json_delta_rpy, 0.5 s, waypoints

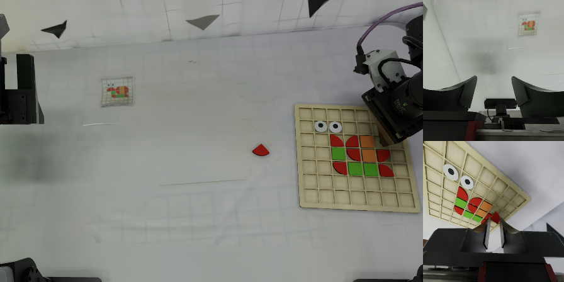R 285 -305 41, 14 9 -99, 52 -85 0, 23. L 275 349 148, 42 -1 -91, -1 -100 0, 87. Camera 6 11 682, 39 2 -92, 1 -100 -2

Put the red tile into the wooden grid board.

{"right": {"position": {"x": 0.8, "y": 4.1, "z": -1.6}, "rotation": {"roll": 2.1, "pitch": -1.4, "yaw": 1.1}, "grip": 0.21}, "left": {"position": {"x": -1.0, "y": 0.4, "z": -0.4}, "rotation": {"roll": 0.0, "pitch": -0.2, "yaw": 0.2}}}
